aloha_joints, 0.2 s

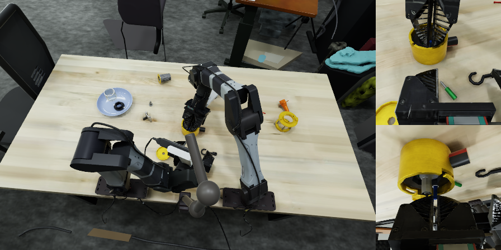R joints 30 129 107 -87 -26 56, 269 3 68, -46 23 -86, -50 -87 3, 6. L joints -88 90 21 25 -61 -41, 176 -27 66, 89 -31 -35, -33 -94 1, 93. Camera -170 -8 846, 50 3 -87, 9 -100 2
[-1.533, 1.563, 0.359, 0.435, -1.059, -0.712, 1.00, 0.520, 2.246, 1.868, -1.516, -0.447, 0.981, 0.06]

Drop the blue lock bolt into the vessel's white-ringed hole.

[-1.533, 1.563, 0.359, 0.435, -1.059, -0.711, 1.00, 0.520, 2.246, 1.868, -1.516, -0.447, 0.981, 0.03]
